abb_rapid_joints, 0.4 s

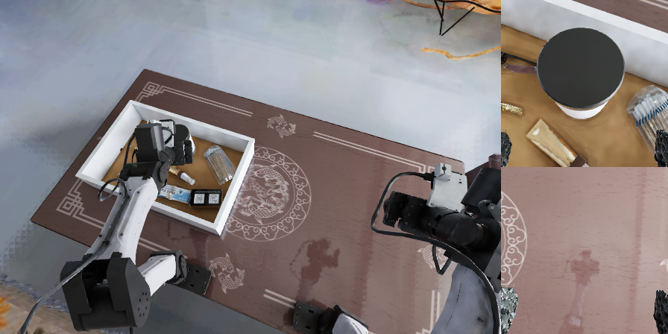R joints -13 76 98 -84 -5 -12, 273 -272 314, 48 0 -88, 1 -100 1, 94. L joints 21 72 48 -21 0 0, 333 357 155, 65 24 -72, 35 -94 0, 94. Camera 41 12 828, 40 13 -91, 30 -95 0
T_ROB_R: MoveAbsJ [-12.7,76.0,97.8,-83.6,-5.3,-12.1], vmax, fine, tool0;
T_ROB_R: g_MoveTo 94.0;
T_ROB_L: MoveAbsJ [20.9,71.9,47.8,-21.5,0.0,-0.1], vmax, fine, tool0;
T_ROB_L: g_MoveTo 94.0;

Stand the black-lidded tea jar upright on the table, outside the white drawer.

T_ROB_L: MoveAbsJ [21.0,77.3,47.8,-14.3,-0.1,0.0], vmax, fine, tool0;
